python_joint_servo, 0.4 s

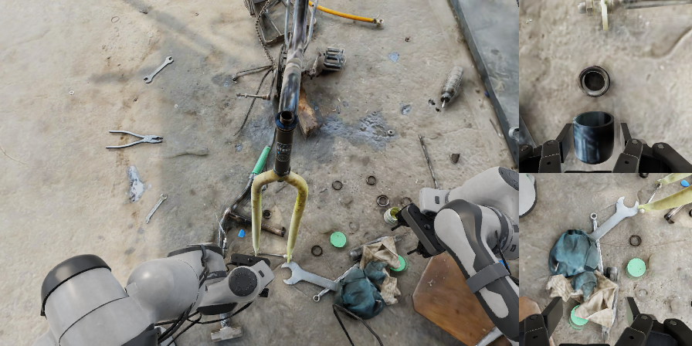R joints 63 -33 -72 -129 -16 102 -124, 412 -374 279, -21 28 -94, 80 60 0, 70. L joints -13 9 -30 -163 25 170 -68, 222 42 19, -1 0 -100, 0 -100 0, 56. Camera 163 -11 1253, 37 6 -93, 16 -99 0
right.servo_j([1.100, -0.582, -1.248, -2.246, -0.285, 1.787, -2.157])
right.gripper.move(0.070)
left.servo_j([-0.234, 0.165, -0.516, -2.853, 0.442, 2.973, -1.192])
left.gripper.move(0.056)

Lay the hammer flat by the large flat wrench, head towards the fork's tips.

right.servo_j([1.094, -0.587, -1.230, -2.263, -0.296, 1.790, -2.161])
left.servo_j([-0.082, -0.059, -0.826, -2.892, -0.133, 2.839, -0.791])
left.gripper.move(0.061)
